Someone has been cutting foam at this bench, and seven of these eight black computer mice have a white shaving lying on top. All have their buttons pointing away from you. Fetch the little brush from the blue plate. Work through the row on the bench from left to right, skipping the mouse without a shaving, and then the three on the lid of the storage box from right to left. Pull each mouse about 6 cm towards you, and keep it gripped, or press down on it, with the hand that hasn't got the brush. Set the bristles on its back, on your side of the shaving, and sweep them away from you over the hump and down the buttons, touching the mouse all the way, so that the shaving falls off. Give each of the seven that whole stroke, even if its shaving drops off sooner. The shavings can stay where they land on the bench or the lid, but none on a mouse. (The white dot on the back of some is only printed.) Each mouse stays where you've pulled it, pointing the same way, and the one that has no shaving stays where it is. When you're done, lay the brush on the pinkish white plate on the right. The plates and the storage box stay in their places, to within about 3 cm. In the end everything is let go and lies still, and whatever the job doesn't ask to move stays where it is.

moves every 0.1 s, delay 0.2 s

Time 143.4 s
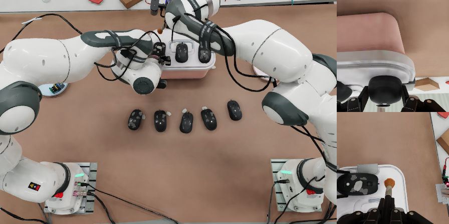C571 R493697418474594520511482598014e588641314 L483725399508565576401501510059e402611300

R491494464476499507490
R490501468478499507490
R488507473482499507490
R487510475485499507490
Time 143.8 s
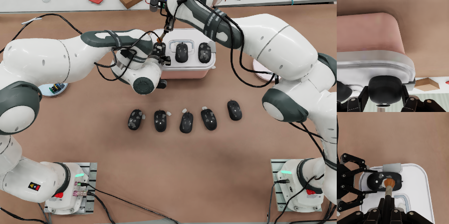C571 R493693406472596499511505599014e589644317 L483725399508565576401501510059e402611300

R491509476490499506490e505486496
R496507475493498505490e508466486
R497506476495499505490
R499505475495498504490
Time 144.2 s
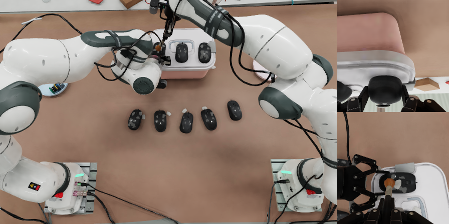C571 R491698402470595490512514598014e589647319 L483725399508565576401501510059e402611300

R499506477496497504490
R499508480496497504490
R499509483497497504490
R499509485497497504490
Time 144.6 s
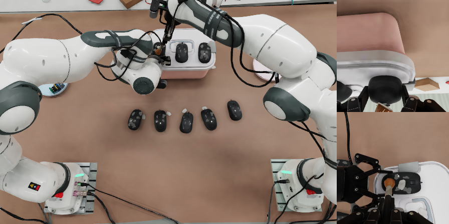C571 R491700399470595489513515598014e590642316 L483725399508565576401501510059e402611300

R499507486496497504490
R499506487496497503490
R499505491497497503490
R500504495497496503490
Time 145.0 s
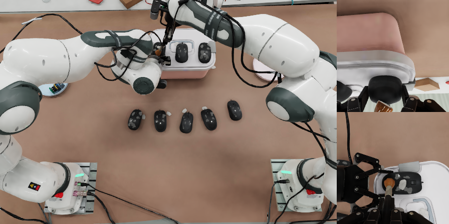C571 R491701399469595490513515598014e590640315 L483725399508565576401501510059e402611300

R501503500499496503490
R502502506501497503490
R503503512506497502490
R504503518510497502490
R505506522515497501490
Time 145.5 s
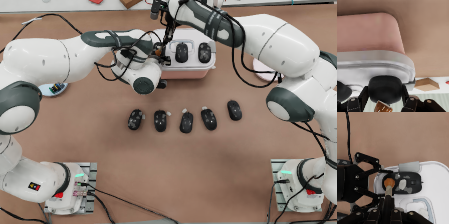C571 R491701400469595490512514598014e590640315 L483725399508565576401501510059e402611300

R507509521518497499490
R508513516519497497490
R508515511518497496490
R509516509516497496490
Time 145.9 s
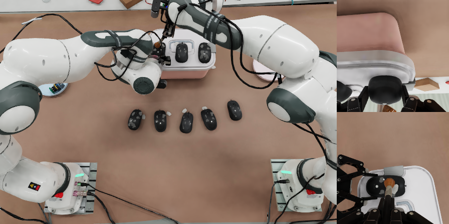C571 R491702410468594507512496599014e590638313 L483725399508565576401501510058e402611300

R511517510514497496490
R512515512509497497490
R512512513506497498490
R511503514503497499490
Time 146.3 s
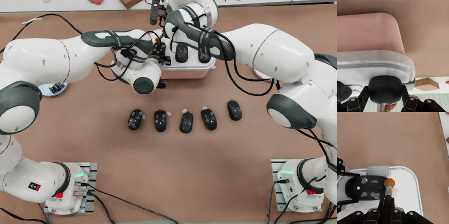C571 R491706415471593523512480597014e588636310 L483725399508565576401501510058e402611300

R508496517502497500490
R506487517
R505480516
R504476510
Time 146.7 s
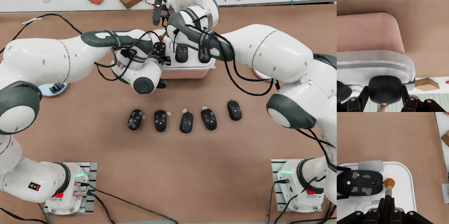C571 R494706419472593525511477597014e589636310 L483725399508565576401501510059e402611300

R502475505
R501483502
R500491500
R501498500
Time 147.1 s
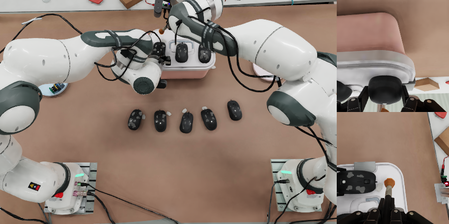C571 R495698422471592526511476597014e589637311 L483725399508565576401501510058e402611300

hold
R502502500
R502502500
hold
hold
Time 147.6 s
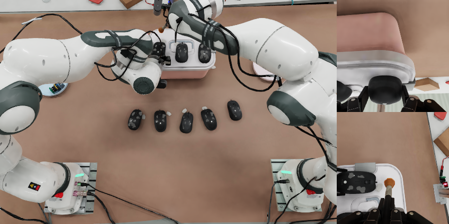C571 R495698422472592526510477597014e589637312 L483725399508565576401501510059e402611300

hold
R497500499
R497500499
R498500499
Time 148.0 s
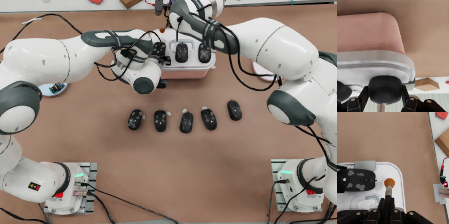C571 R496698422472593525509477597014e590637312 L483725399508565576401501510058e402611300

hold
hold
hold
R506493499 L501501500500501501528
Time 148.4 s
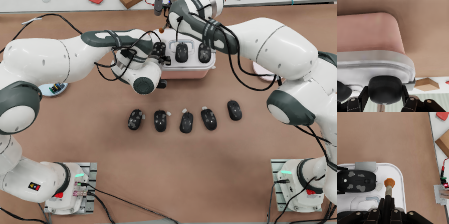C571 R495698422471593525509477597014e590637312 L483725399508565576401501510058e402611300

R512488499 L501501500500501501528
R524481497 L501497500500501501528
R536475494 L501492500501501500522
R536476490 L502483502502501500510
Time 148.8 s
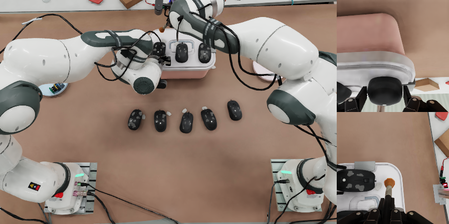C571 R496697423471592525509476597014e591636312 L483727399508566575401500510076e402611300

R544481485498500501490 L503469503503501499500
R549487482498500503490 L502460502503501499500
R543494482498500503490 L503458502504501499500
R546499481498500506490 L503452500504502499500
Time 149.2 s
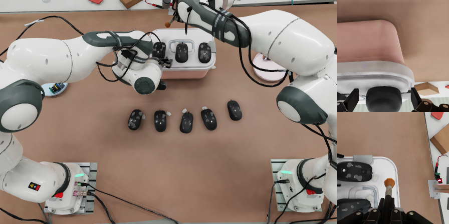C571 R506691424471592525508476597014e595629310 L482729398506567574400500509086e402612300

R547502479498500507490 L503449497504502499500
R551503478498499509490 L502447494504502499500
R542502478498500507490 L500453493504502499500
R543502476498499508490 L498454487504502499500
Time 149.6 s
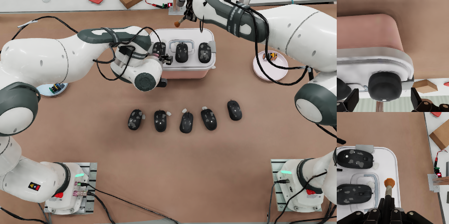C571 R518691424467591524508478597014e602621306 L483722399506567574400500509086e401610298

R544501476498499509490 L496456481503502499500
R548503476498499510490 L494455477503502500500
R541502479499500508490 L494458480504502500500
R543502478499500508490 L493459478504502500500
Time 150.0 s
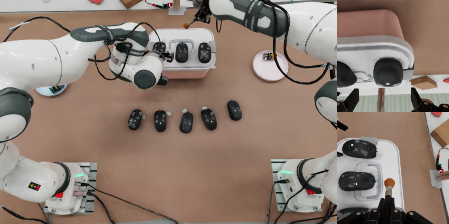C571 R529692422460589521507480598014e610614303 L484715396507567574400500509086e400607293

R543502477499500509490 L492460476504502500500
R547503477498500510490 L492460473504502500500
R540503480499501508490 L492464478504502499500
R543504480499501509490 L492464478504502499500
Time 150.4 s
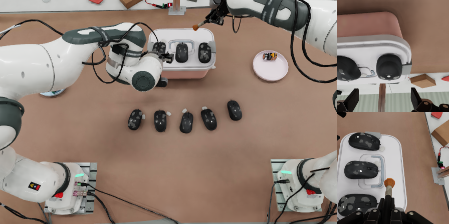C571 R541693420454587518507483598014e616610300 L484710391507567574400500509086e398604288

R543505478499501510490 L492465479504502499500
R547507477498500510490 L492465478504502500500
R540506479498501508490 L493468482504502500500
R541507478498500508490 L493469483504501500500
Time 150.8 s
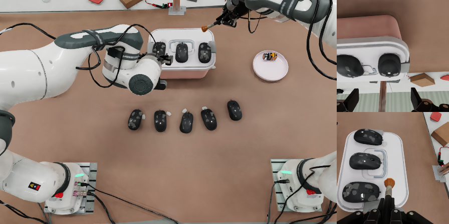C571 R552694419447583517507484598014e622607298 L483706387507567574400500510086e396602282

R541508477497500509490 L493470484504501500500
R545510476497499510490 L494470484504501500500
R538508478497500508490 L494471486505501500500
R540509478497501509490 L494472487505501499500
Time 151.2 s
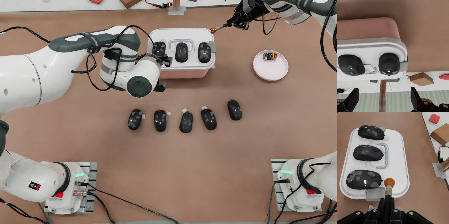C571 R563697417440579515506486599014e626606297 L483703384507568573400500509086e395600278

R540511478497501510490 L494473488505501499500
R544514477497500511490 L494474489505501499500
R537511479498501509490 L495474490505501499500
R537513480498501509490 L496476491504501499500
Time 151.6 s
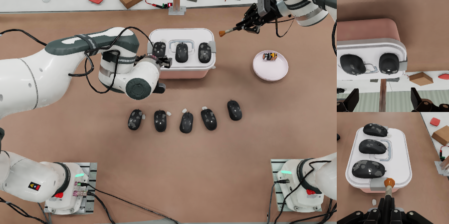C571 R574701415434574512505489599014e630605298 L482702382507567574400500510086e394599276

R536515480498501509490 L496477492504501499500
R539519480497500510490 L497477493504502500500
R532517483497501508490 L497477493504502500500
R534521486497501509490 L497477493505502499500
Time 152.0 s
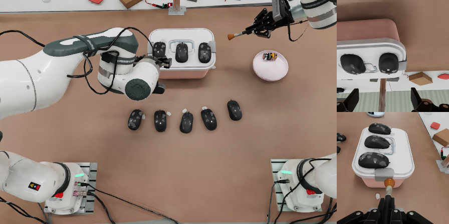C571 R585705412428569510504490599014e633605299 L482701381507567574400500509086e394599275

R533525488497501509490 L497478494504501499500
R537530487497500510490 L497481496504501499500
R530526489497501508490 L498486498503500499500
R531527491497501508490 L499493500
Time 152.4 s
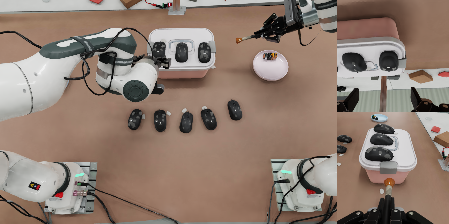C571 R595710410423563507503492600014e636607302 L481697380508566575401500511086e393598272

R530528492497501509490
R533530493497501510490 L502503502
R528525495497502508490e513513520 L502504502
R530527496497502507490e515516522 L503503503
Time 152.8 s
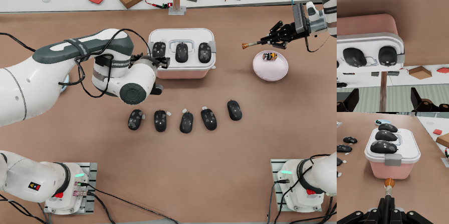C571 R604717408418557504501495600014e639610308 L480695379508564576401500511086e392598269

R529528496497501508490 L503503503
R531530495498500509490 L503503503
R524526496498501507490 L503503503
R525528496498501507490 L503502503
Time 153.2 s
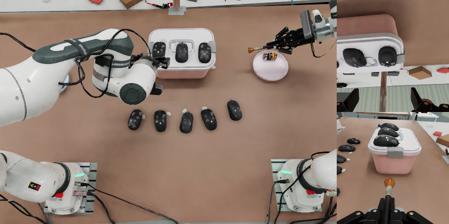C571 R614724406414551502501497600014e643615315 L480695379508564576401500511086e392598269

R525528496497501507490 L503501503
R525527496497501507490 L503499503
R522523497498501506490 L503498503
R520521497498502506490 L502497503
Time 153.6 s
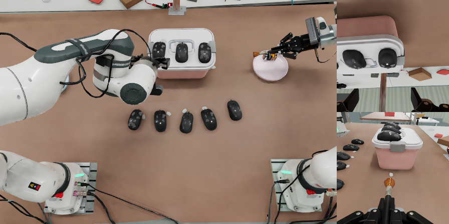C571 R622732405411546500499498600014e647622321 L481696379508565576401500510086e392598270

R516518497498502505490 L502498502
R514515498498502504490
R511513498499502504490
R510510498499502503490
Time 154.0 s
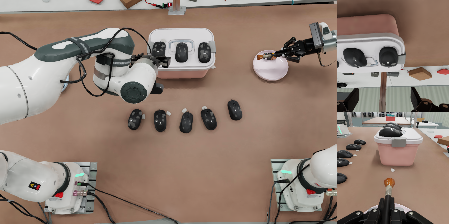C571 R628738405409542499499499600014e651627326 L481695380508565576401501510086e392598270

R507508498499502503490
R506507498499502502490
R506507497498502502490
R506507497498502502490e511505501
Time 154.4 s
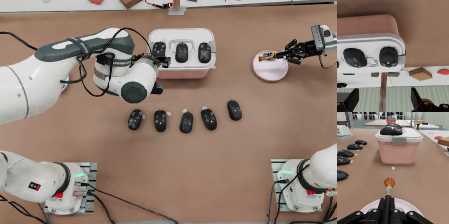C571 R631740405409540499498499600014e653630328 L481695380508565576401501510086e392598270

R507508496498502503490e512506501
R506507496498502502490
R506507494
R504505493
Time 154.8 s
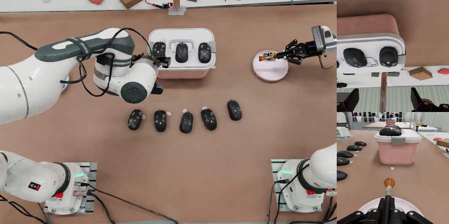C571 R632741406408538500500499600014e655632329 L481695380508565576401501511086e392598270

R501504493
R501503493
R501504492
R501504492
R501503493
R501501495
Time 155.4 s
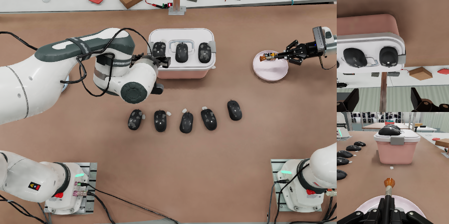C571 R632742405408538500500499600014e656633329 L481695380508564576401501511086e392598270

R501500496
R501499498
R500498499
R500498500
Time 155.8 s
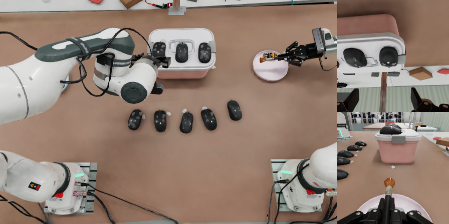C571 R633743404407538500500501600014e656633329 L481695380508564576401501511086e392598270

R500498500
R500498500
R500498500
R499498500
R499498500
R499498500
R499498500
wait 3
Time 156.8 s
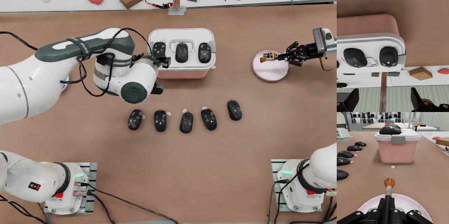C571 R633743404407538500500501600014e656633329 L481695380508564576401501511086e392598270

hold
hold
hold
hold
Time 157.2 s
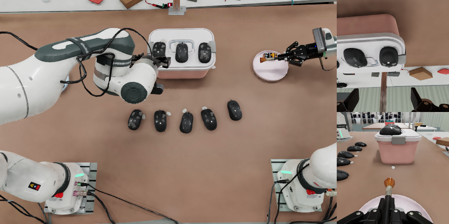C571 R633743404408538500500501600014e656632329 L481695380508564576401501511086e392598270

R501507500
R500513501
R500523501
R500532501
R500538502
R499540504
R499536506503499501490
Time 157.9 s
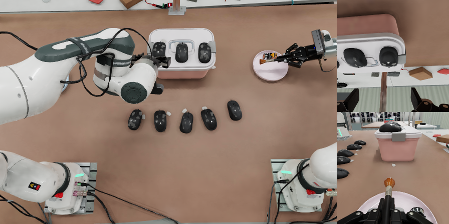C571 R633747402408539500501503600014e656634330 L481695380508564576401501511086e392598270

R499531509503499502490e513526512
R500524512503500502490e514523509
R501519513503500502490
R503514511503500502490
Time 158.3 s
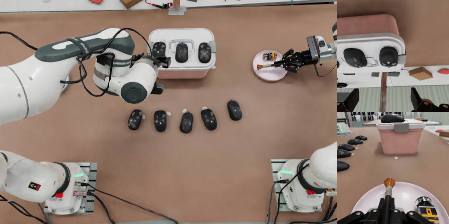C571 R632755401408540499500503600014e656637332 L481695380508564576401501511086e392598270

R504512509503499502490
R503511508503499502516
R502511507503499502516
R502510507503499502516
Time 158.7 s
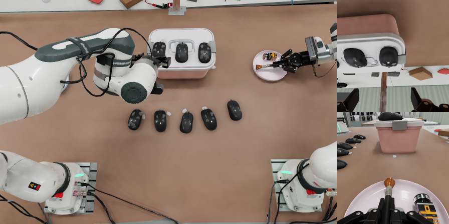C571 R632756402408540500501503600014e657639333 L481695380508564576401501511086e392598270

R502510507503499502508
R502510507503499502500
R502510507503499502500
R505505506
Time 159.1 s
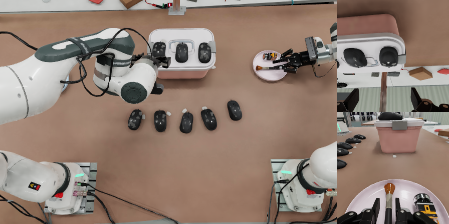C571 R632757402408540500501502600030e658640333 L481695380508564576401501511086e392598270

R508498504
R512485502e512494493
R513472501e511486489
R514457500
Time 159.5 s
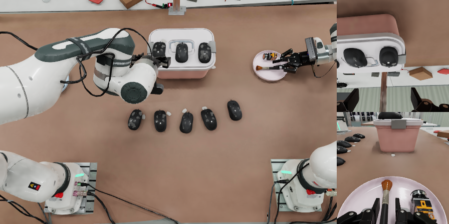C571 R634758404408539500500500600030e660641333 L481695380508564576401501511086e392598270

R515445498
R512432496498500501526
R509426495498500501526
R506429493497500500540
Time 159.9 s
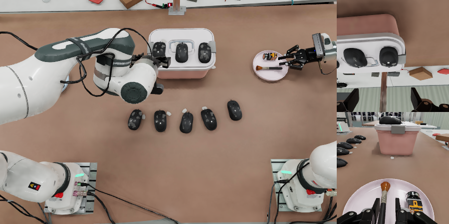C571 R640749406408538500500498600030e663638330 L481695380508564576401501511086e392598270

R503437490497500500529
R500451488497501500524
R498462487497501501511
R496475487497501501508
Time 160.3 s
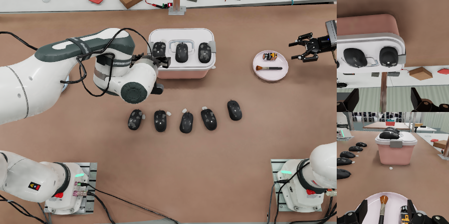C571 R643731407408539500499498600072e663630325 L481695380508564576401501511086e392598270

R495484487497501502500
R495488487497501502500
R495490488497500502500
R496489489497500501500
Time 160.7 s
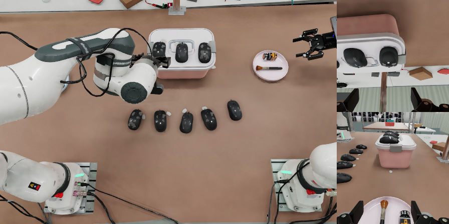C571 R643728407408539500500498600080e662627323 L481695380508564576401501511086e392598270

R496488490
R497489491
R497491493
R497495496
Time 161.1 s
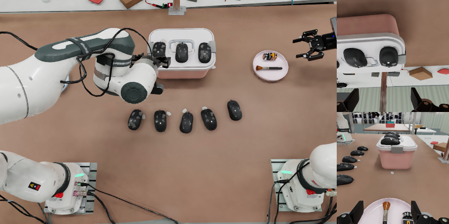C571 R643726405408538500500500600080e662626322 L481695380508564576401500511086e392598270

R498499498
R498502500
R499504501
R500504502
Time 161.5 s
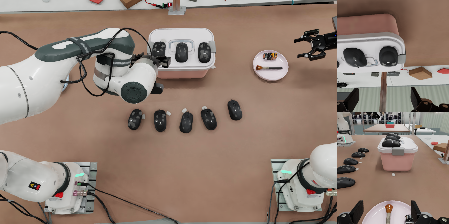C571 R642724403408538499500501600080e661624321 L481695380508564576401500511086e392598270

R502503503
R502503503
R502503503
R502503503
R501503503
R501503503
R501503503
R501502503
R500502502
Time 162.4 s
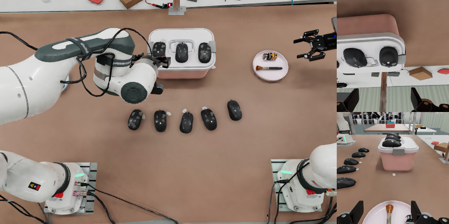C571 R642725403408539499500501600080e661624321 L481695380508564576401500511086e392598270

R500502502
R500501502
R500501502
hold
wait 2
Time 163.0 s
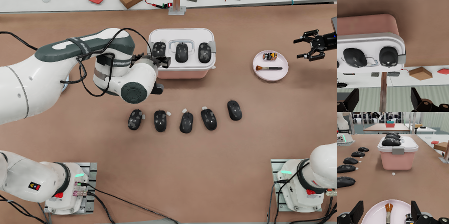C571 R642725404408539499500501600080e661625321 L481695380508564576401500511086e392598270

hold
hold
hold
hold
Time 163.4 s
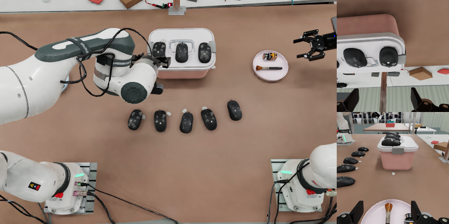C571 R642725404408539499500501600080e661625322 L481695380508564576401500511086e392598270

done
